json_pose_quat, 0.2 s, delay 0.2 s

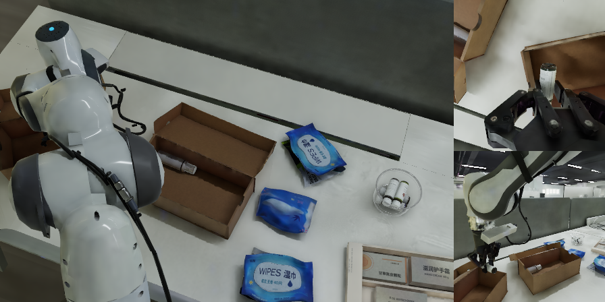R 575 427 126, 2 -2 -100, -40 92 -3, 24. Camera -11 -160 1253, 47 17 -86, 34 -94 0
{"arm": {"position": [0.575, 0.427, 0.126], "rotation": [0.009, -0.206, 0.979, -0.013], "gripper": 0.024}}

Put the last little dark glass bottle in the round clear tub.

{"arm": {"position": [0.569, 0.366, 0.134], "rotation": [0.000, -0.222, 0.975, 0.004], "gripper": 0.000}}
